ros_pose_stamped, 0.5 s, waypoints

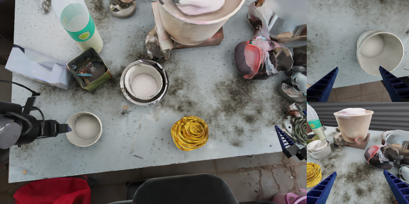R 239 -428 243, 90 34 -29, 36 -93 0, 103. L 297 347 120, 9 -18 -98, 0 -98 18, 92. Camera 193 10 914, 22 -2 -98, -10 -99 0
right_pose: {position: {x: 0.2393, y: -0.4275, z: 0.2425}, orientation: {x: -0.789, y: -0.146, z: -0.587, w: 0.107}}
right_gripper: {position: 0.1034}
left_pose: {position: {x: 0.2974, y: 0.3472, z: 0.1203}, orientation: {x: 0.995, y: 0.005, z: 0.044, w: 0.088}}
left_gripper: {position: 0.0917}

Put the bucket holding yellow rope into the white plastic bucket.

left_pose: {position: {x: 0.3014, y: 0.3394, z: 0.0668}, orientation: {x: 0.995, y: 0.004, z: 0.045, w: 0.085}}
left_gripper: {position: 0.0411}
